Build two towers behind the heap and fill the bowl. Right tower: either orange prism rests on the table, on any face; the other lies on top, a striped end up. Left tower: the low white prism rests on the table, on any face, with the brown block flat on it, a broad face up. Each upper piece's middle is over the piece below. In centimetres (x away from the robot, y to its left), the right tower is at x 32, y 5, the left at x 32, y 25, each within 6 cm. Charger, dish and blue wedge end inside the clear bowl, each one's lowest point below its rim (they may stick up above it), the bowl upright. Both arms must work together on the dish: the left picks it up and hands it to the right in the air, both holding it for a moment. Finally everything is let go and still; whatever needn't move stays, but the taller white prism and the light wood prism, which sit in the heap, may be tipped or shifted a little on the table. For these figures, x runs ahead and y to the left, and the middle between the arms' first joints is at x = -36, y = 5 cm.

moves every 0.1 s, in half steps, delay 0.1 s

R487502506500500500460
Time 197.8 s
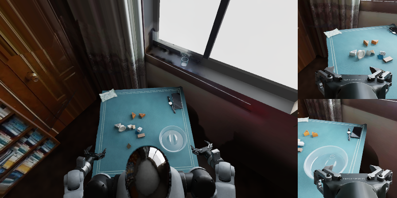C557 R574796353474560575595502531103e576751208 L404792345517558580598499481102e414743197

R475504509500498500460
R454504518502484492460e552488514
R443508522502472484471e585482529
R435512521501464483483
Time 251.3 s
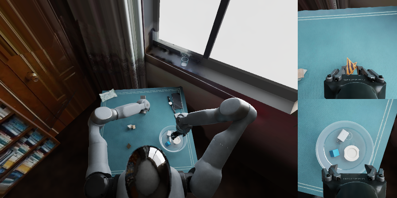C557 R544809364500600500595500531077e592661339 L480828436501591541600500498028e421709356

L509502496
L509502496
L509502496
L509502496
L508502497
L505502497
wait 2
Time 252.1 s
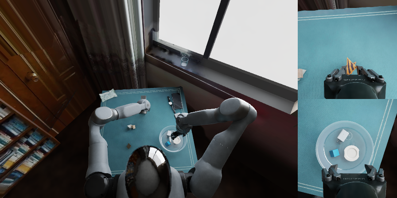C557 R544809364500600500595500531077e592661339 L481828436501591541600500498028e421709356

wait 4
L502502499500500500522
L502500499500500500522
L500484496500500500517
L498466497500500500505
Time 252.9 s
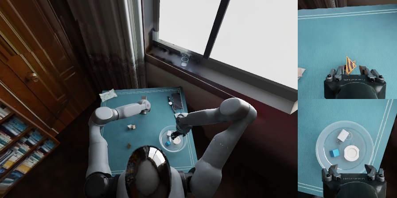C557 R544809364500600500595500531077e592661339 L482828435501592540600500497046e421709356

L492438488
L485418481
L488400467
L489392457
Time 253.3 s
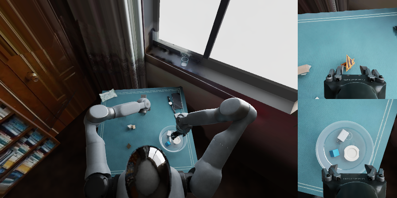C557 R544809364500600500595500531077e592661339 L481816430501592540600500497049e416701355

L493432474e456476483
L498476494e477506494
L493502500
L490496506
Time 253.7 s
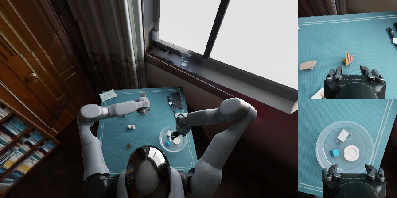C557 R544809364500600500595500531077e592661339 L481806425502592540600500497049e410696353

L488494508
L488494508
L489494509
L489494509
L489494509
L489494509
L489494509
L491494508
L493496504
L497496502
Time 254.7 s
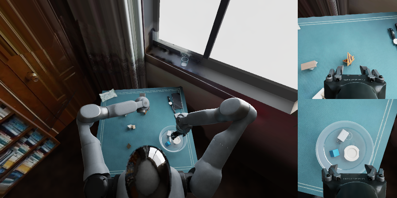C557 R544809364500600500595500531077e592661339 L480805426501592540600500497049e409696352

hold
hold
hold
hold
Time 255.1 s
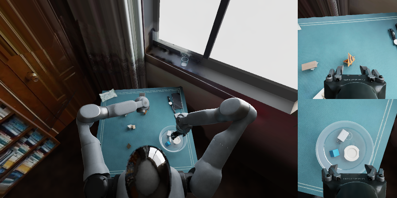C557 R544809364500600500595500531077e592661339 L480805426501592540600500498049e409696352

hold
hold
hold
hold
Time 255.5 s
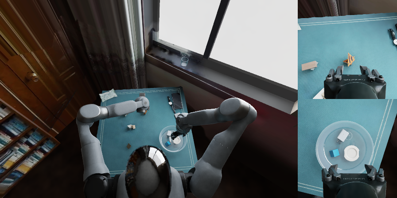C557 R544809364500600500595500531077e592661339 L480805426501592540600500497049e409696352

hold
hold
hold
hold
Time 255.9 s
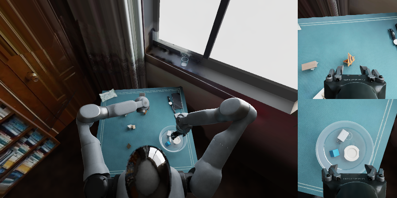C557 R544809364500600500595500531077e592661339 L480805426501592540600500498049e409696352

done
